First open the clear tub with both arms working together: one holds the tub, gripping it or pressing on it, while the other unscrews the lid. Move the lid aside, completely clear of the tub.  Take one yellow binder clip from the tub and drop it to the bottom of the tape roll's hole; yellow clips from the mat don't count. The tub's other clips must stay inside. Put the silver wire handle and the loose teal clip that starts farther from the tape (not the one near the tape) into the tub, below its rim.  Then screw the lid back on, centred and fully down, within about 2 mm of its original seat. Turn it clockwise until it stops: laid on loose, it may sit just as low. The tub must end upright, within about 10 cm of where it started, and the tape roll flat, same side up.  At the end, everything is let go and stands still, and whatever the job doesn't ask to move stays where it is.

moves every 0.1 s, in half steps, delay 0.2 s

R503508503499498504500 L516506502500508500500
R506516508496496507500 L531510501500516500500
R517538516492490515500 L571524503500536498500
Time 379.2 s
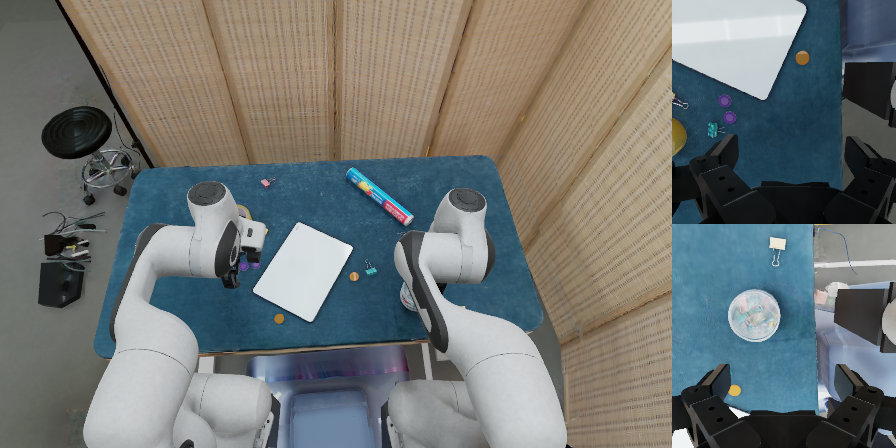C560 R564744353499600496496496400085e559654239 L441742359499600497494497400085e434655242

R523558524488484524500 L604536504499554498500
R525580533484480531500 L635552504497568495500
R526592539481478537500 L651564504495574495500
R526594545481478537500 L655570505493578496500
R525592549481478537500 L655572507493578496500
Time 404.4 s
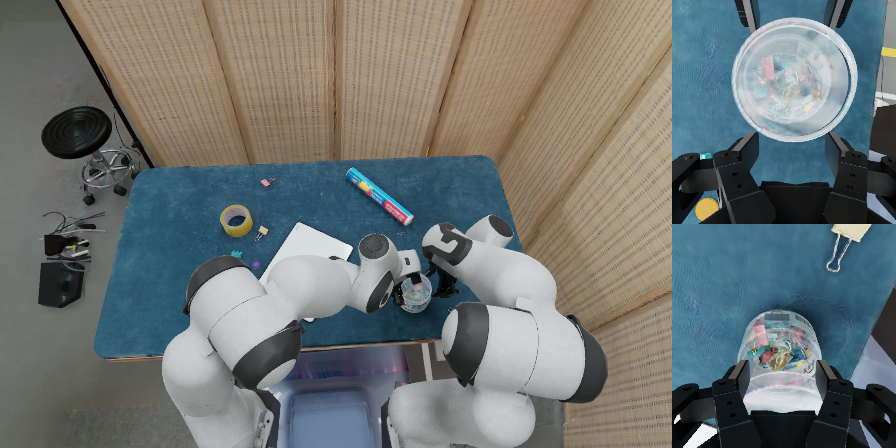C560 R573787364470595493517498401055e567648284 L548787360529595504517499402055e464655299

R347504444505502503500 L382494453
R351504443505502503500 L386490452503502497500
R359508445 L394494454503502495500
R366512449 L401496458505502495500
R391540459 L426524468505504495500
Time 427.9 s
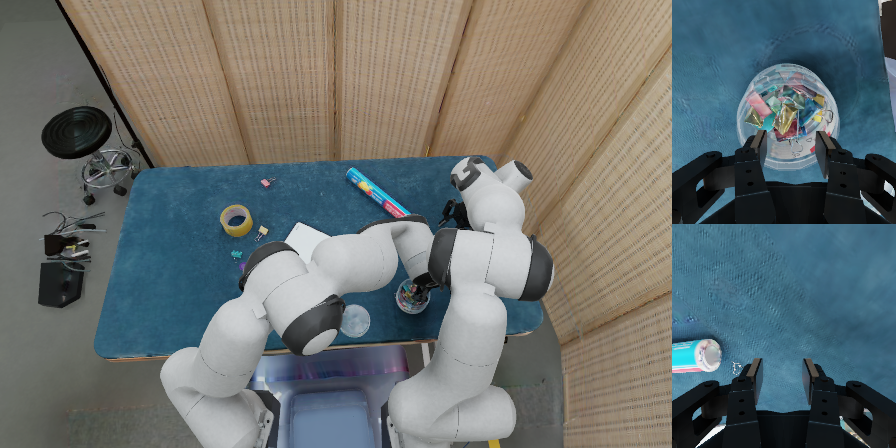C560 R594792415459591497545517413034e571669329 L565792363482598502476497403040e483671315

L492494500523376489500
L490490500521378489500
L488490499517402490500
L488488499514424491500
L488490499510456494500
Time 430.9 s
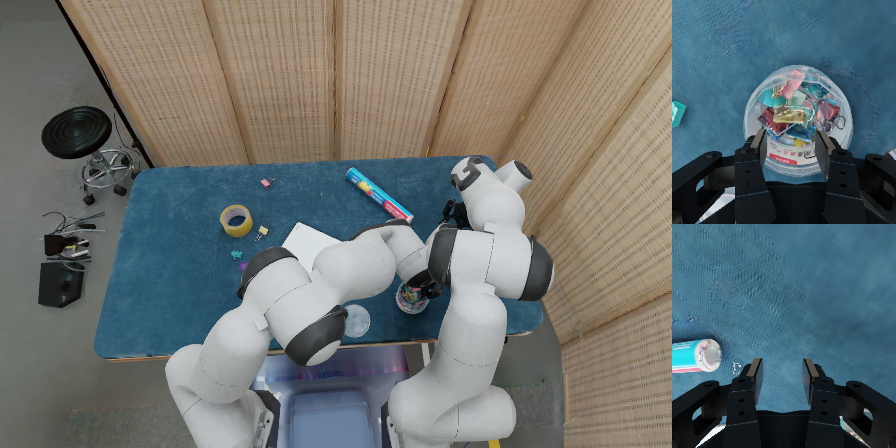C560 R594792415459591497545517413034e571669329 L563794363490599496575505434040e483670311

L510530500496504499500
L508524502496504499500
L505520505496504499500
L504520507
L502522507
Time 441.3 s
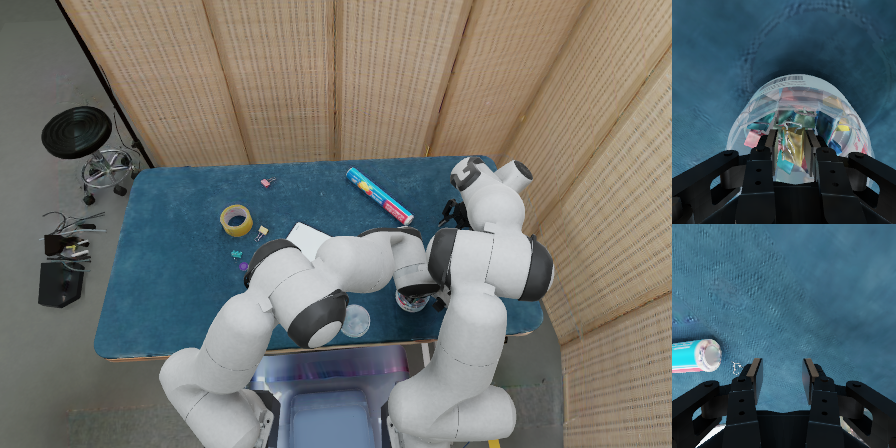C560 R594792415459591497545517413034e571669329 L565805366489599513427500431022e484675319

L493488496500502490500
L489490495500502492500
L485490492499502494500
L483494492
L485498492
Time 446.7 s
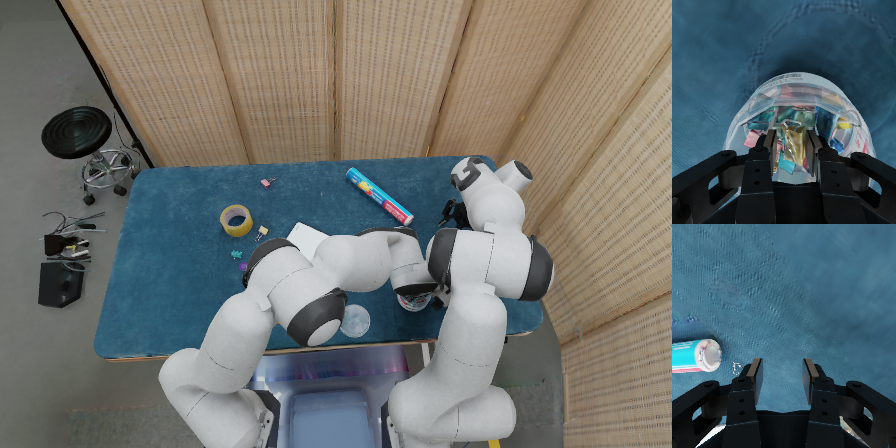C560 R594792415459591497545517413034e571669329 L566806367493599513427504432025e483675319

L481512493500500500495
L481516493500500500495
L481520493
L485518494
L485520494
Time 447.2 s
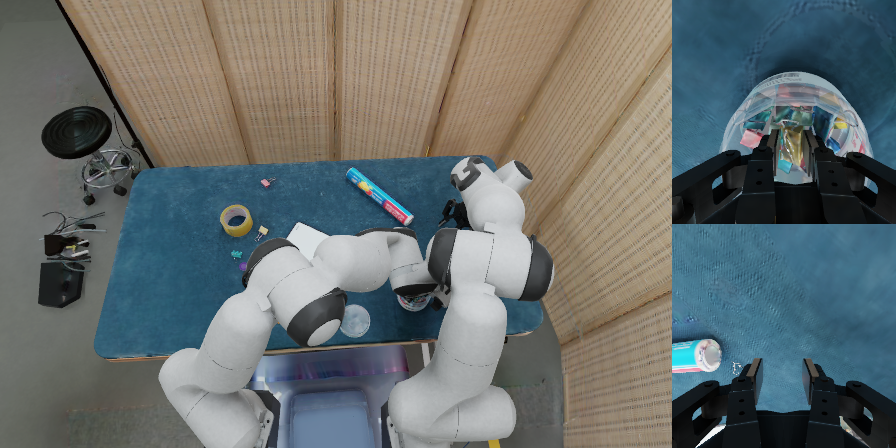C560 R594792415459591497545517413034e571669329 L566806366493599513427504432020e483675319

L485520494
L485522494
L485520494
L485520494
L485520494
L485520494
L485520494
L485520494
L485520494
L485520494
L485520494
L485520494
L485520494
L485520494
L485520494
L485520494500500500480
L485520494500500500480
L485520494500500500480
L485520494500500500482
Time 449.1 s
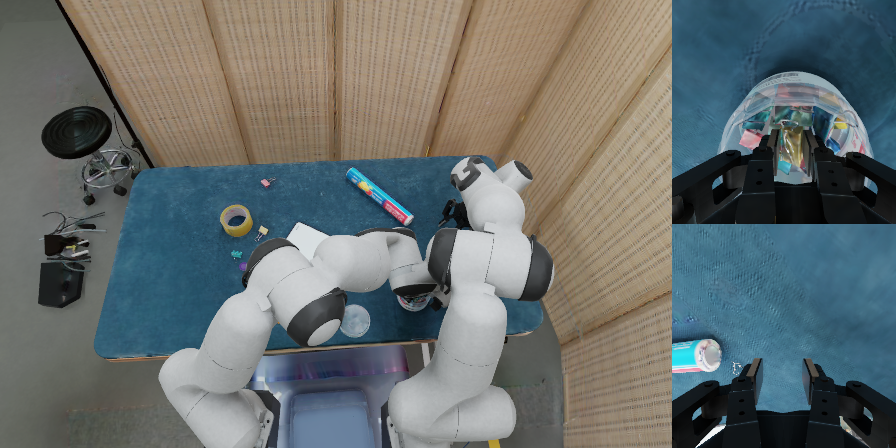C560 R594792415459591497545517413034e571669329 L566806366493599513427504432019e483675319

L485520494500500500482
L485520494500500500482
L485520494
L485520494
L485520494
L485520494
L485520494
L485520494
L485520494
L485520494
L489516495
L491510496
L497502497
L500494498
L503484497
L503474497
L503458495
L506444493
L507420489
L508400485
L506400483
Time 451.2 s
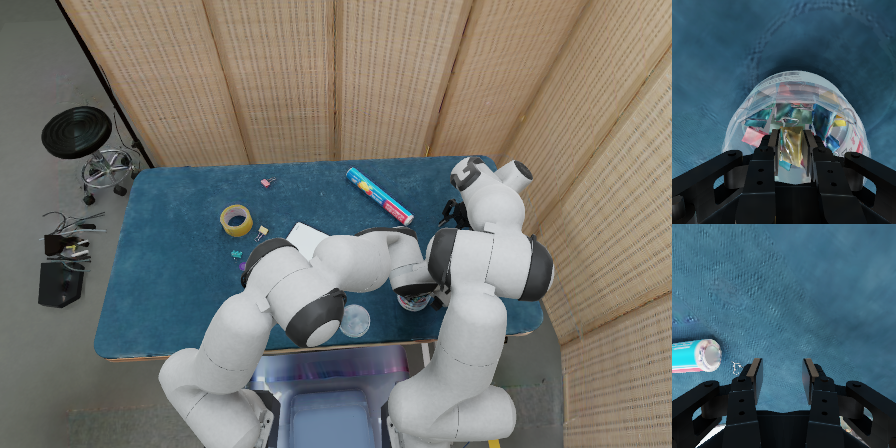C560 R594792415459591497545517413034e571669329 L566804367493599514426504432018e482674318

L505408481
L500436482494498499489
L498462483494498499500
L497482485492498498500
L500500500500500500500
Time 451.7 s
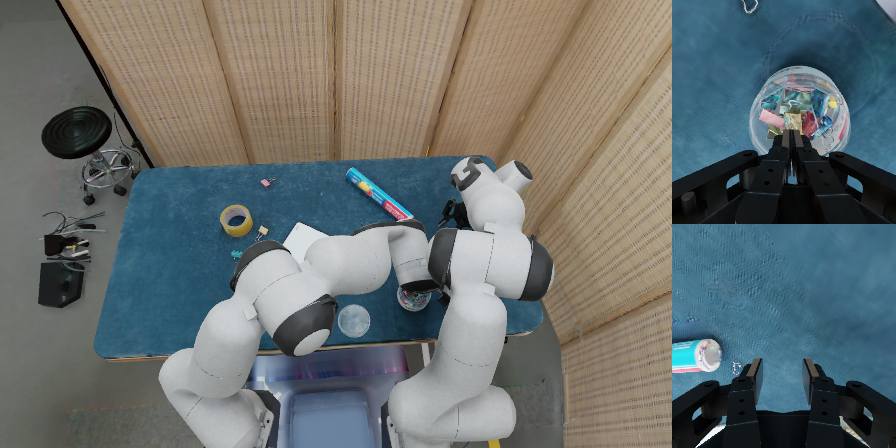C560 R594792415459591497545517413034e571669329 L568790366493598516426506433001e479668314

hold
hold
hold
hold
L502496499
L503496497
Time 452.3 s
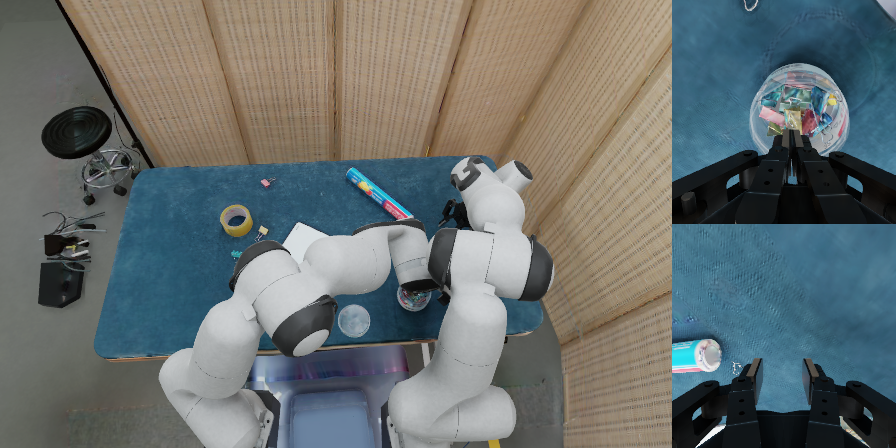C560 R594792415459591497545517413034e571669329 L567790366492598517426505433001e479668314

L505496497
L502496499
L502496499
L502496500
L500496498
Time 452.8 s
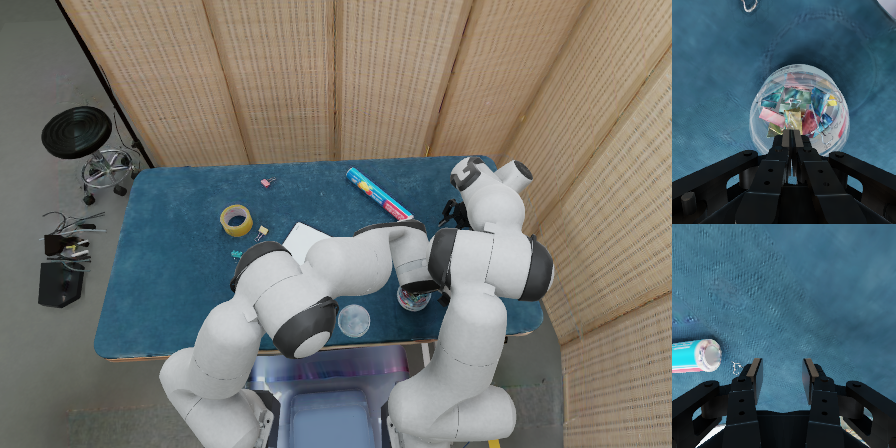C560 R594792415459591497545517413034e571669329 L567790366492598517426506433001e479668313

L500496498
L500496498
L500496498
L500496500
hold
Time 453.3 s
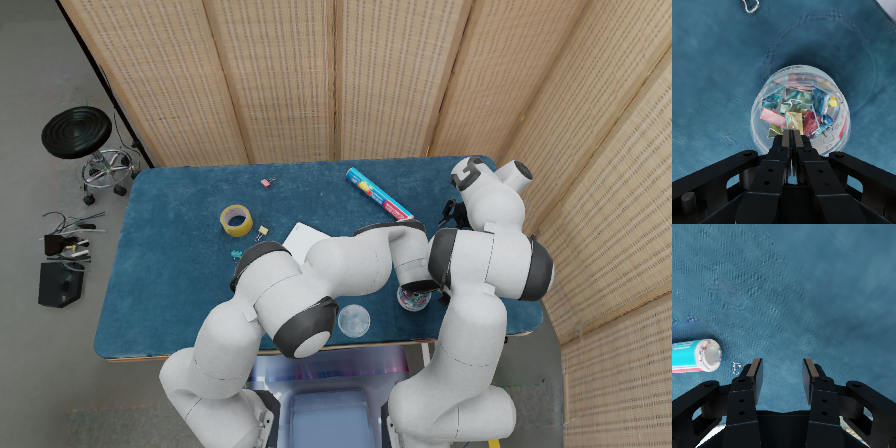C560 R594792415459591497545517413034e571669329 L568790366493598517426506433001e479668313

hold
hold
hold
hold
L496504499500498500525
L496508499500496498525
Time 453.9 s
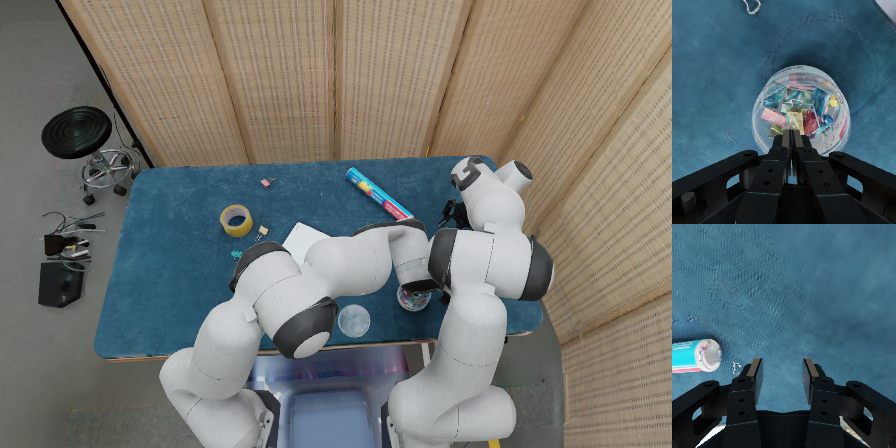C560 R594792415459591497545517413034e571669329 L568790366493598517426506433001e479668313

L497516497501492496525
L495524497502488492513
L495532495502484490500
L494538492502484490500
L494536490502484492500
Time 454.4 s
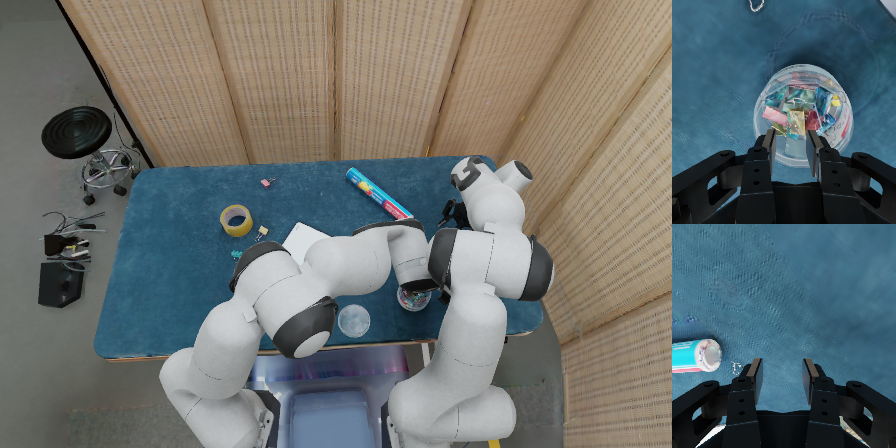C560 R594792415459591497545517413034e571669329 L568790367494598517427507432026e479668313

L496534491502486492500
L498534491502486492500
L498534491504486493500
L498532491504488493500
L500530492503490495500
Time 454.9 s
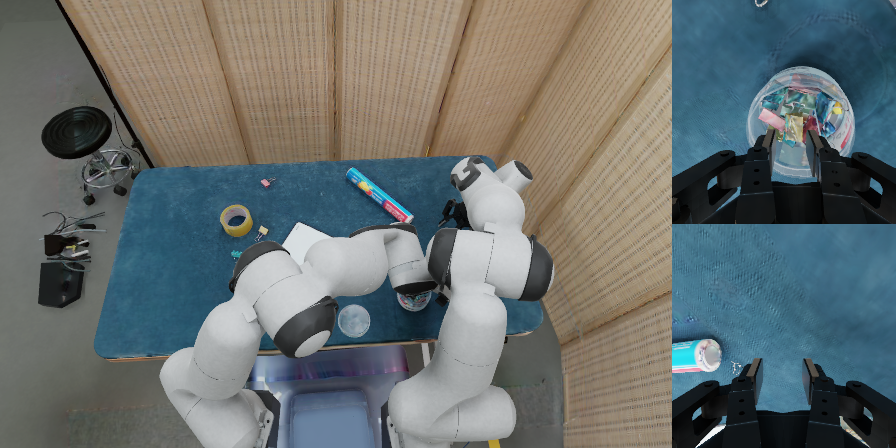C560 R594792415459591497545517413034e571669329 L567794367497598517433511427026e479668314

L499526494503492497500
L501522496502494499500
L501518496
L503518497
L503518497
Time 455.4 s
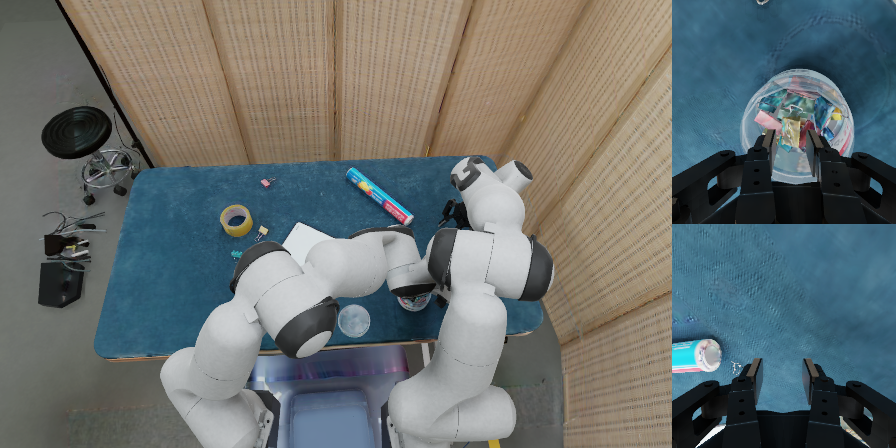C560 R594792415459591497545517413034e571669329 L566796366499599517436512424026e479668314

L503518497
L501516496
L500512500
L500506502
L499500504
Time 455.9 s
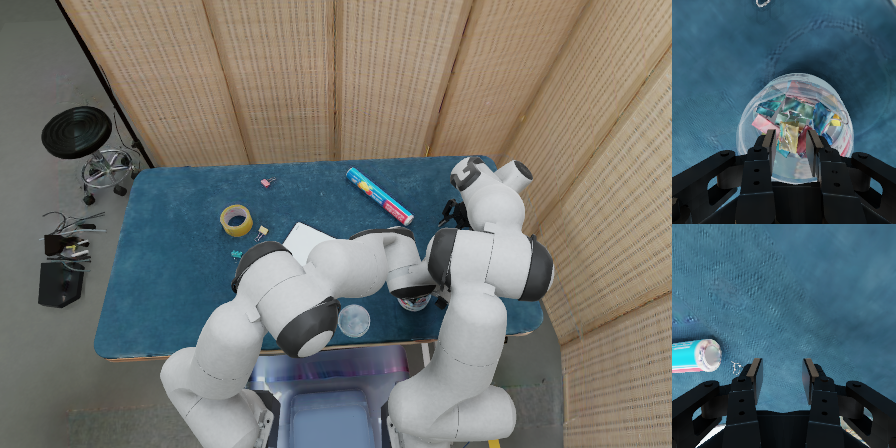C560 R594792415459591497545517413034e571669329 L567798365499599517438513423026e480669314

L499496504
L499494504
L500496502
L500496502
L500496500
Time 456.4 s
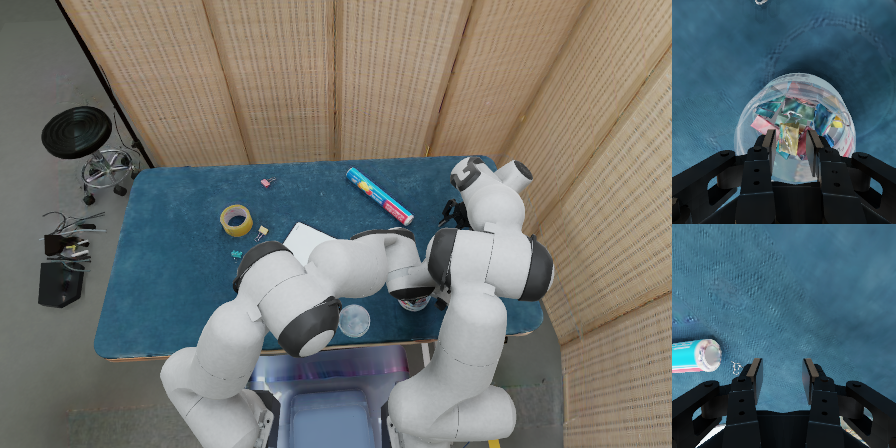C560 R594792415459591497545517413034e571669329 L567799366499598518437514423026e480669314

L500496500
L500496500
L500496500
L500498502500502500500
L500500502500504500500
L501504502501510502500
L501508504501514504500
L501512504501516504500
L501518502499516504500
L503526505499512504500
L503532505497510503500
L503538505497508503500
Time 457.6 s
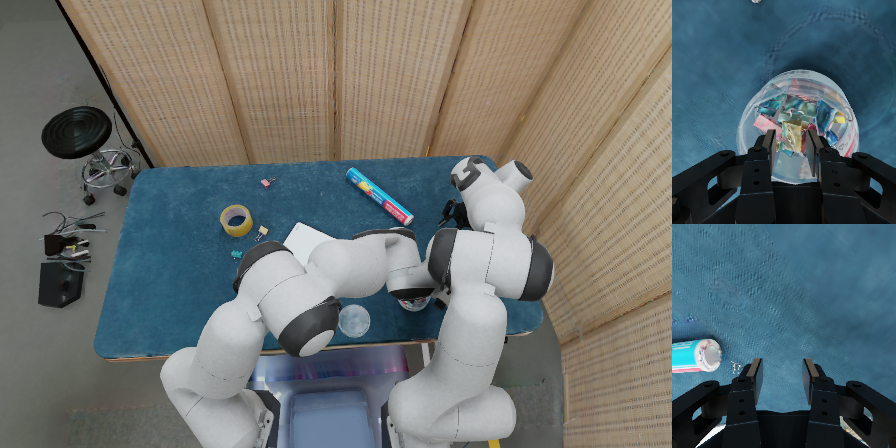C560 R594792415459591497545517413034e571669329 L567799366499598520433514427026e481670314

L504538507498506501500
L506534508498506501500
L508530508
L511524507498506500494
L513518507500506500494
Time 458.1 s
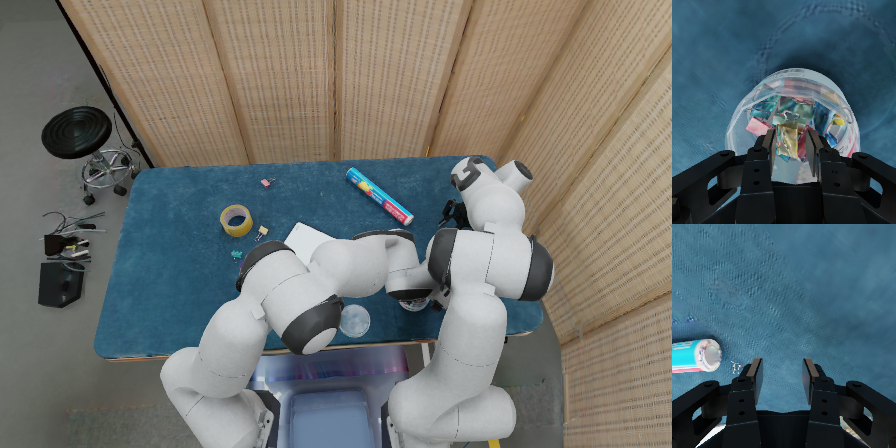C560 R594792415459591497545517413034e571669329 L565802366498598520432513428026e481671315

L511518507500506500494
L509520506
L509524506
L507528506
L507532506
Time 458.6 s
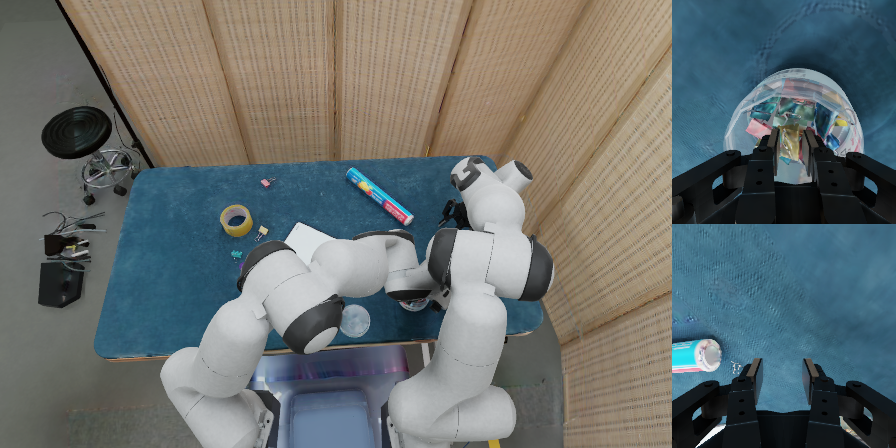C560 R594792415459591497545517413034e571669329 L566803367498598520431514429020e482672316

L507534506
L507530506
L507528504
L506528501
L506526501
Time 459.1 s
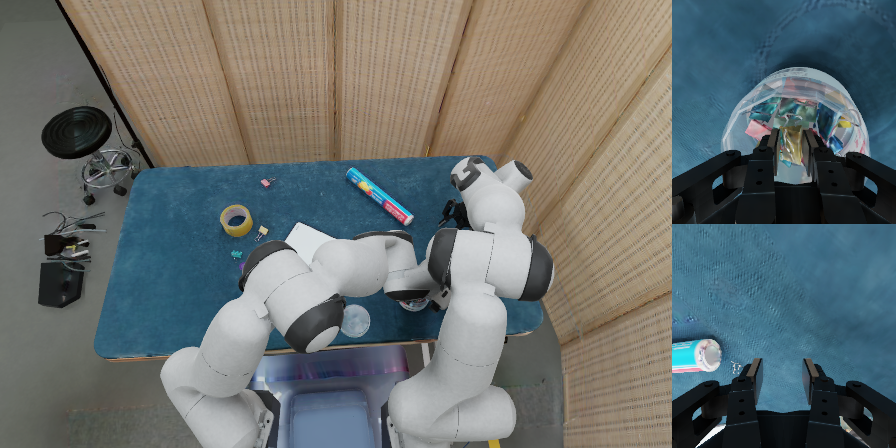C560 R594792415459591497545517413034e571669329 L565805367499598521431514429020e482672316

L506526501
L506524501
L504522499
L502516499
L501516496
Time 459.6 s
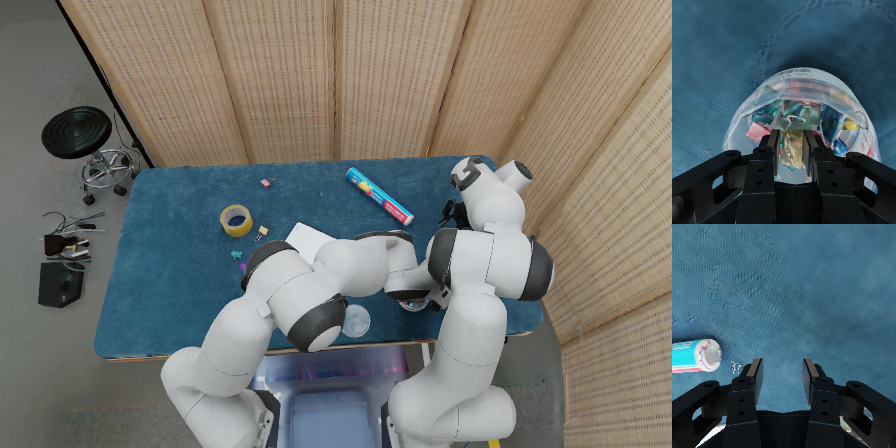C560 R594792415459591497545517413034e571669329 L566806368499598521431514429020e483673317

L501516496
L501516496
L501514496
L501514496
L501514496
L501514496
L501514496
L501514496
L501514496498500501480
L501514496498500501480
L501514496498500501481
L501516496498500501482
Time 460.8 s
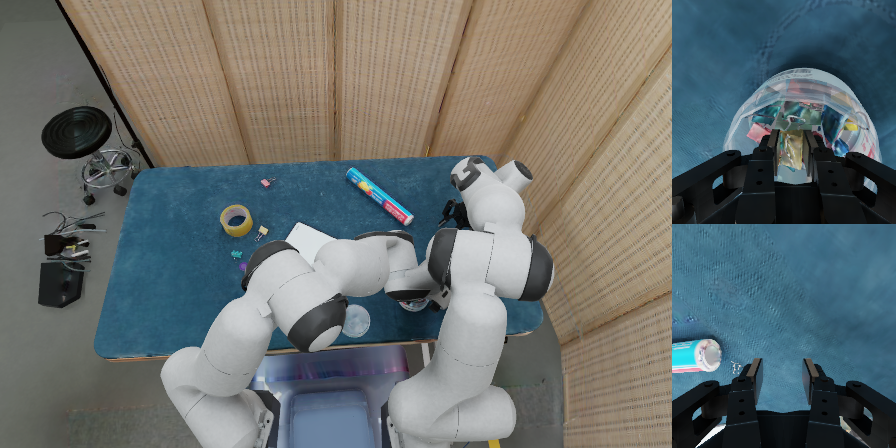C560 R594792415459591497545517413034e571669329 L566806368499598521430514430018e483673317

L501514496498500501482
L501514496498500501482
L501514496
L501514496
L501514496
L501514496
L501514496
L501514496
L500512498
L500508498
L500500498
L500490498
L501478496
L501468496
L500452492
L501436488
L500408484
L497382477
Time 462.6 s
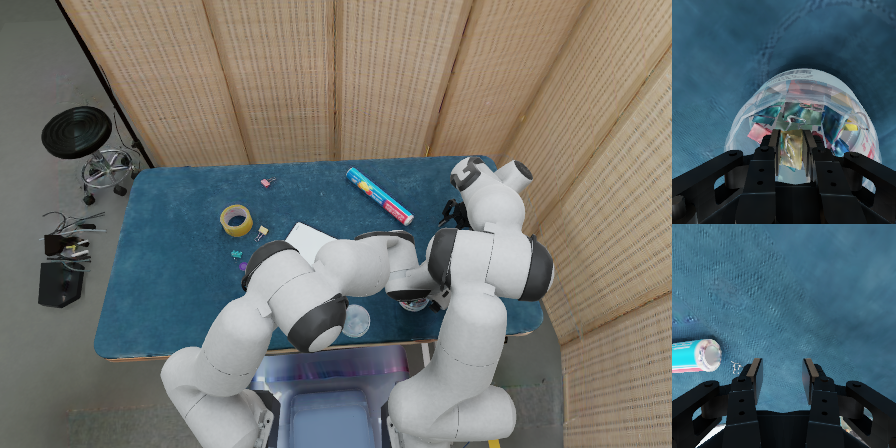C560 R594792415459591497545517413034e571669329 L567806368498598521430514430017e483673316

L493376476
L488382474
L483414477494498501490
L478444478494498501490
L476466480492498500490
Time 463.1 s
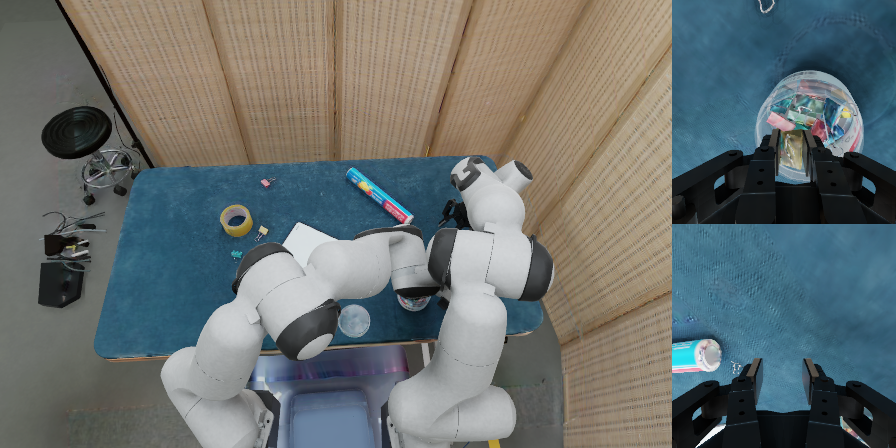C560 R594792415459591497545517413034e571669329 L569792367498597523429515431017e480668313

L476476480492498500490
L476478480492498500490
L478476480492498500490
L479474485494498499490
L484476488
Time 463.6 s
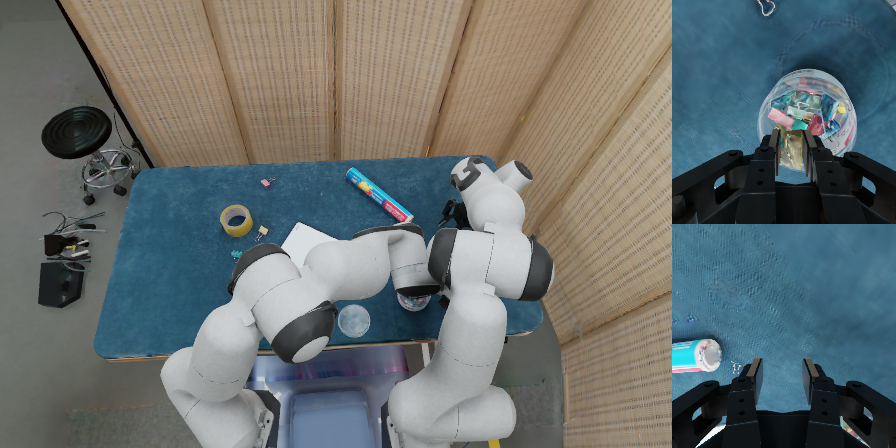C560 R594792415459591497545517413034e571669329 L569790366498598521429514431017e478666311

L489482493
L495492495
hold
L504506501
L506508501
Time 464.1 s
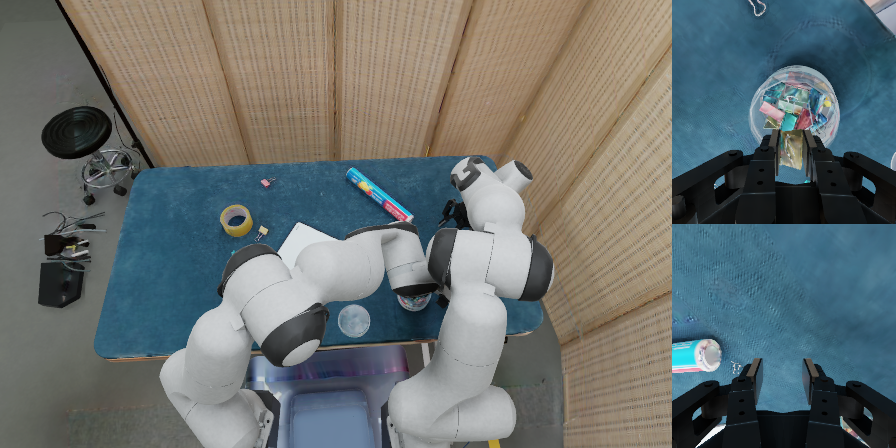C560 R594792415459591497545517413034e571669329 L566786364498598520430513430017e475664310

L505506503
L507506504
L507506504
L507506504
L507506504
L507506504
L507504504
L509500506
L509498506
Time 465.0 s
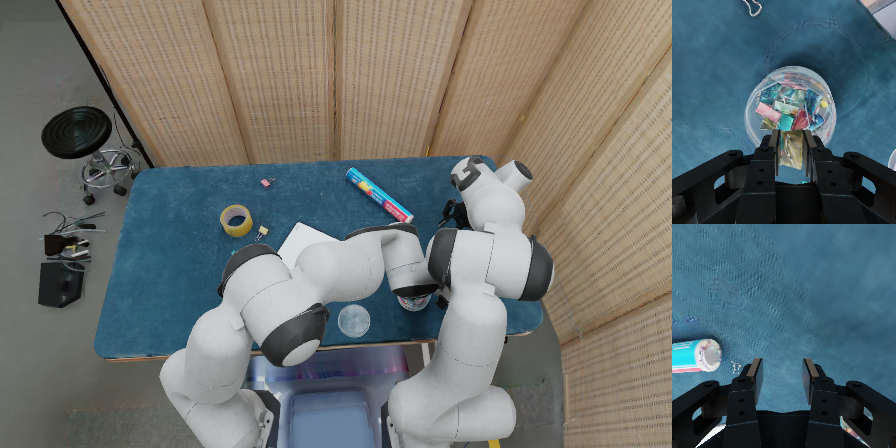C560 R594792415459591497545517413034e571669329 L566786363498598519430512430017e475664310

L507498504
L503500503
hold
hold
hold
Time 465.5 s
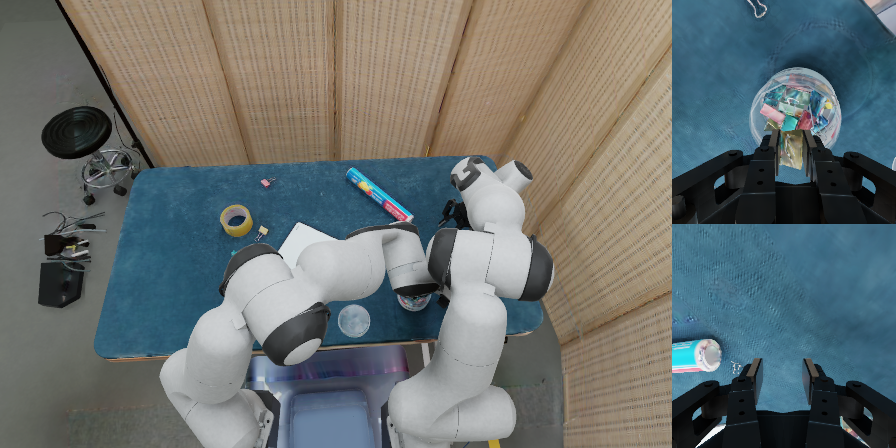C560 R594792415459591497545517413034e571669329 L567786364499598519430513430017e476664310

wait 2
L480494507500496500490
L461488517498494500490
R496500501500498498500 L415486535497486497490
R489502503501498496500 L374484552497480497490
R448508512504494483500 L337484560495478497490
R408514521507488471500 L315482558495476495490
R364522527506484458500 L310482553495476495490
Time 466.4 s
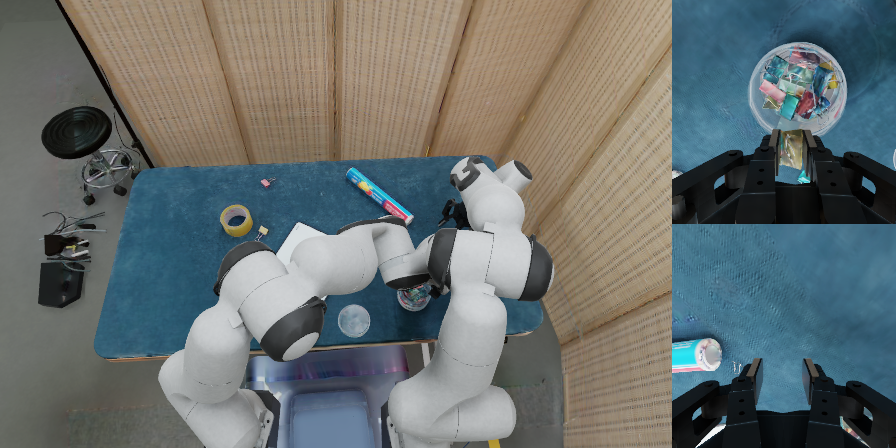C560 R594792415460591497546517413034e570669329 L559787371498598517436512424017e473663311

R335522528505482452500 L314482546497476495490
R350540524506480450500 L319484541497476497490
R380556518507482452500 L324484540495476497490
R438572510505486462500 L328486539495478495490
R484584506503490470500 L330488541495478495490
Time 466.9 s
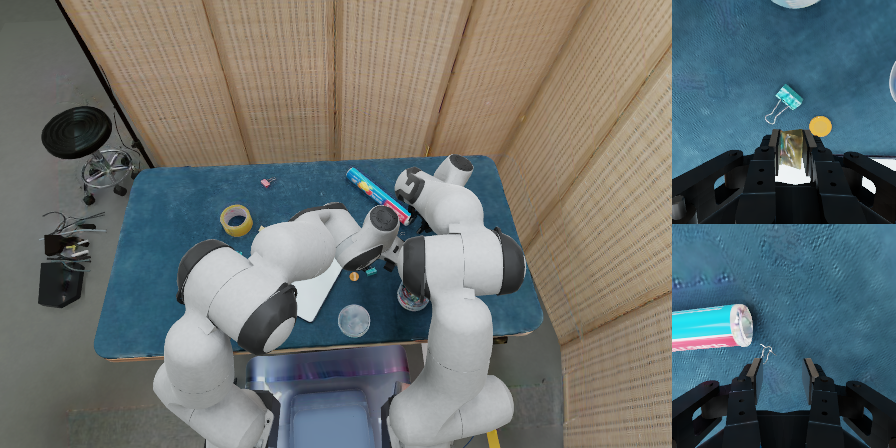C560 R568796421484599498558508419034e557667327 L527786387498599514449511414017e460657311

R519578507501496480500 L329488543495476495490
R533568510499498485500 L332490542495476497490
R528548513498500489500 L335490543495476497490
R519532515500500492500 L340490542495476497490
R512522517499500494500 L342492542495476497490
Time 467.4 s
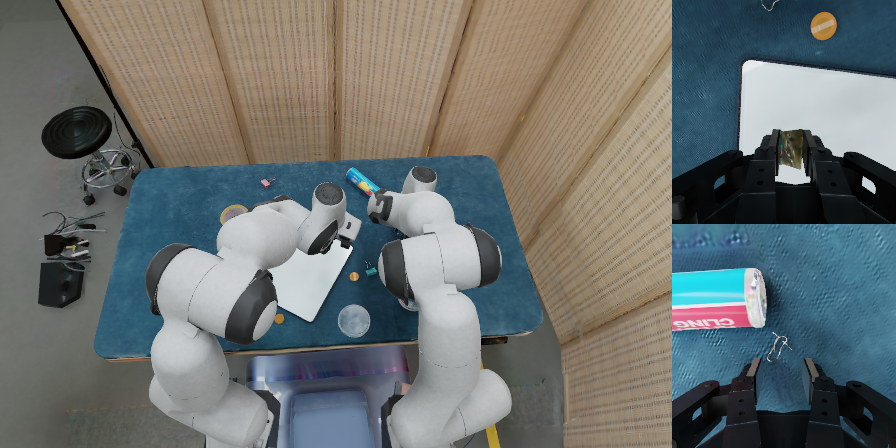C560 R561807420497600500563502423034e549671330 L495786401499599510464509407017e451655311

R510518519499500494500 L344490543495476497490
R510518519 L347490547492476498490
R510520519 L348492552492476498490
R510522519 L353494557490476498490
R510522519 L353502563490478498490
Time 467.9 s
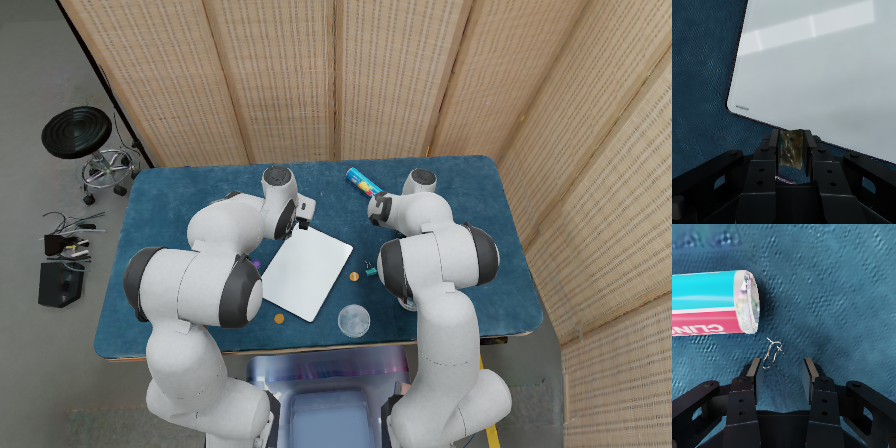C560 R562809419498600500563501423034e549672331 L464785412499600508481508402017e444655314

R509520521 L355508566488478497490
R509518521 L354510570488476497490
R509518521 L357516571488476497490
R507516520 L361518571490476498490
R506514516 L396530555490482498490
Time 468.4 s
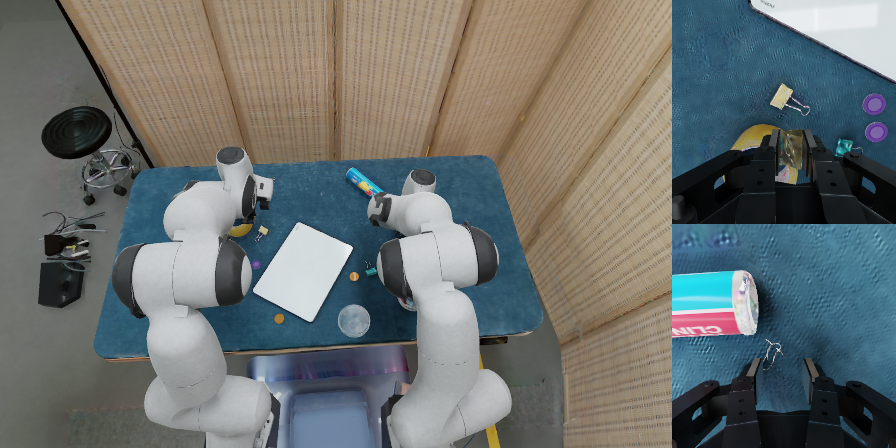C560 R562810420498600499564501423034e549672331 L434783424499600505497505400017e438659321

R504508509 L429538540493486496490
R503506503 L470532522493492496490
R503504497 L496520509495496497490
R503504497 L506506501
R501504496 L509496498
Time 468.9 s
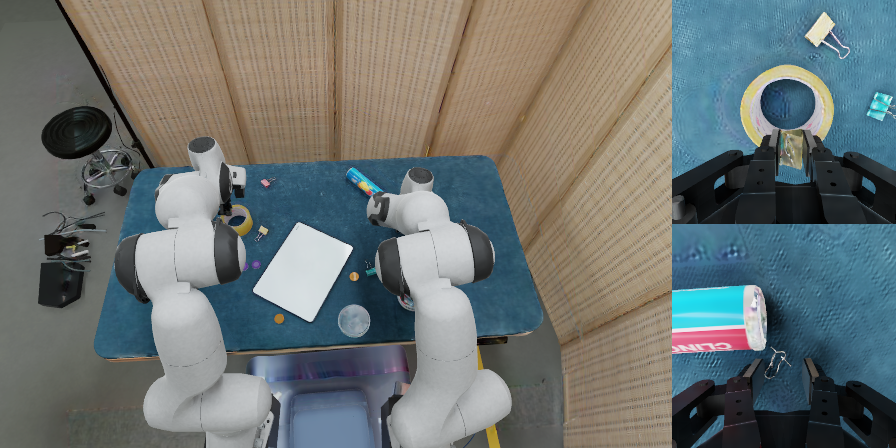C560 R563811422500600500563500423034e548674333 L415788433499600502508502400017e434665331

R501504496 L507494496
R501504496 L508494494
R501504496 L508496494
R501504496 L505498495
R501504496 L503498497
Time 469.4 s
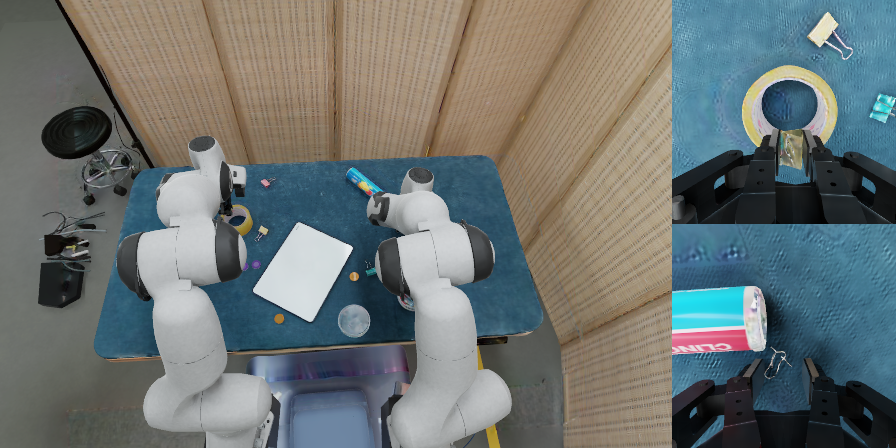C560 R563811422500600500563500423034e548674333 L415789433500600501508501400017e434667332

R501504496 L501498496
R501504496
R501504496
R501504496
R501504496
R501504496
R501504496
R501504496
R501504496
R501504496
R501504496
R501504496
R501504496
R501504496500498500466 L504508499
R501504496500498500466 L508514502
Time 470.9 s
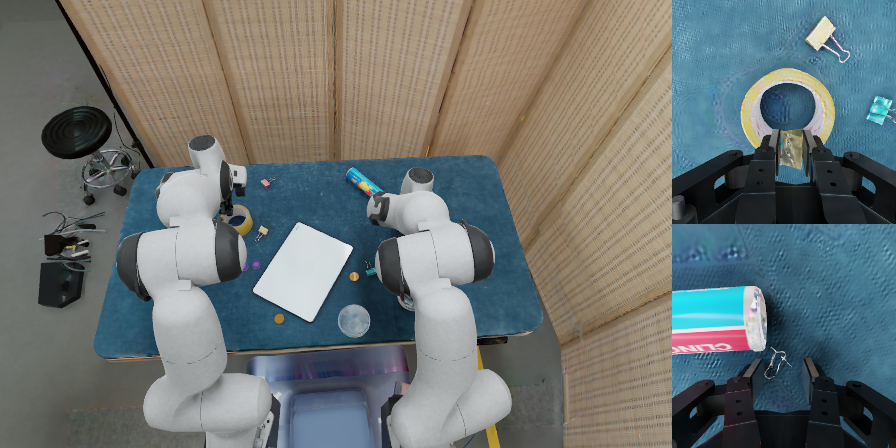C560 R563811422500600500563500423034e549674333 L416789433500600500508500400017e434666332

R500504498500500500467 L513530505
R491504502502498500481 L517544508
R488506499502498500495 L512562509
R485502501502498500495 L507576512
R485500501501498502495 L501578515
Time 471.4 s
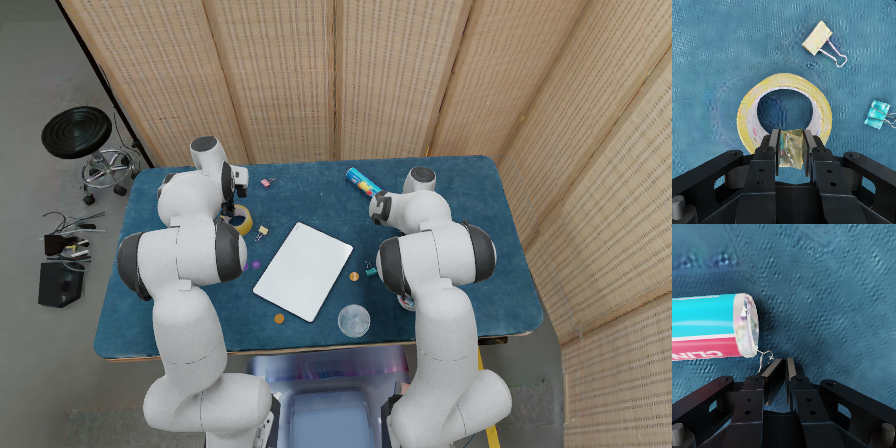C560 R565811422501600499563498422005e549674333 L418790432501600499508499400017e434667332

R485498501 L499574514
R485482501 L498554516502500500514
R485464501 L498536516502500500510
R485434501 L498520518504500501510
R486408499 L497512520
